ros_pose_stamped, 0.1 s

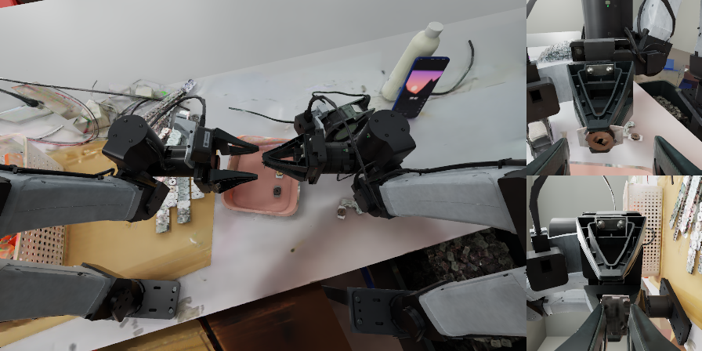R 251 -1 172, -4 100 0, -2 -1 -100, 16. L 241 34 176, 3 -100 0, -100 -3 0, 53. Camera 56 -4 554, 39 4 -92, 5 -100 -2
right_pose: {position: {x: 0.2511, y: -0.0014, z: 0.1717}, orientation: {x: -0.709, y: -0.009, z: 0.021, w: 0.705}}
right_gripper: {position: 0.0162}
left_pose: {position: {x: 0.2412, y: 0.0344, z: 0.1757}, orientation: {x: 0.506, y: -0.492, z: 0.509, w: 0.493}}
left_gripper: {position: 0.0529}

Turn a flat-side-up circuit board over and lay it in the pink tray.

right_pose: {position: {x: 0.2508, y: -0.0014, z: 0.1712}, orientation: {x: -0.709, y: -0.008, z: 0.022, w: 0.705}}
right_gripper: {position: 0.0095}
left_pose: {position: {x: 0.2472, y: 0.0262, z: 0.1728}, orientation: {x: 0.518, y: -0.484, z: 0.509, w: 0.489}}
left_gripper: {position: 0.0522}
